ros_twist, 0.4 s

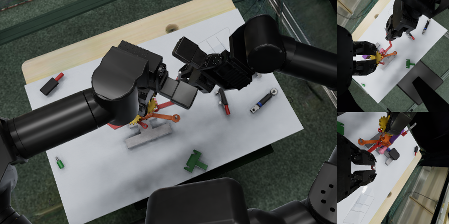R 452 -139 131, 41 33 -85, 66 -75 3, 16. L 397 -19 209, -2 -1 -100, -67 74 0, 16. Camera 131 40 1046, 25 -12 -96, -39 -92 1

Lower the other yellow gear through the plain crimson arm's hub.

right_twist: {linear: {x: 0.000, y: 0.052, z: -0.002}, angular: {x: 0.00, y: 0.00, z: 0.00}}
right_gripper: {position: 0.000}
left_twist: {linear: {x: 0.000, y: 0.000, z: -0.019}, angular: {x: 0.00, y: 0.00, z: 0.00}}
left_gripper: {position: 0.000}
